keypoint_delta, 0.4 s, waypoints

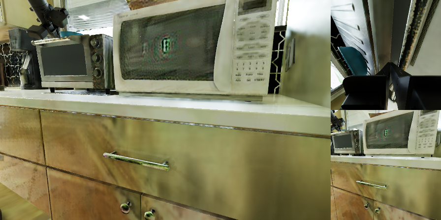R -472 -191 789, -2 67 74, -26 71 -65, 0. Camera 57, 0 16 99, 100 0 0

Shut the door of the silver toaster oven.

R503501507499501499498501499
